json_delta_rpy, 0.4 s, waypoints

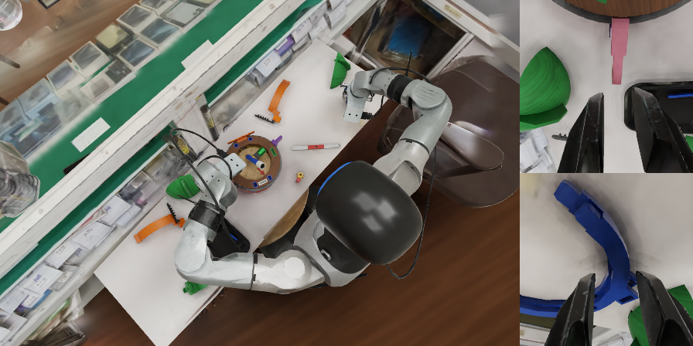R 235 -367 21, 14 -22 -96, 81 59 -1, 28. L 271 134 103, 0 -1 -100, -100 -5 0, 17. Camera 82 155 919, 18 -16 -97, -67 -74 0

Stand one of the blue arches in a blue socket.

{"right": {"position": {"x": 2.1, "y": 0.9, "z": -0.5}, "rotation": {"roll": 0.3, "pitch": -0.5, "yaw": 0.2}, "grip": 0.35}, "left": {"rotation": {"roll": -0.1, "pitch": 0.1, "yaw": 0.0}, "grip": 0.20}}
